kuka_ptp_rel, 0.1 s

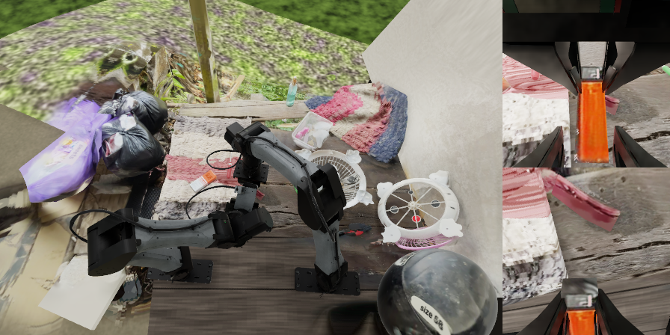R joints 43 116 101 -79 -4 50, 261 31 120, -10 1 -99, -13 -99 1, 22. L joints -68 66 31 -20 -48 -46, 209 40 120, 83 -9 -56, -11 -99 0, 38. Camera -161 16 957, 51 2 -86, 7 -100 2

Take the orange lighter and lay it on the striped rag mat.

R: GRIP(19.3)
L: PTP_REL {A1 0.13, A2 -0.12, A3 0.09, A4 -0.17, A5 0.20, A6 0.14}
L: GRIP(33.4)
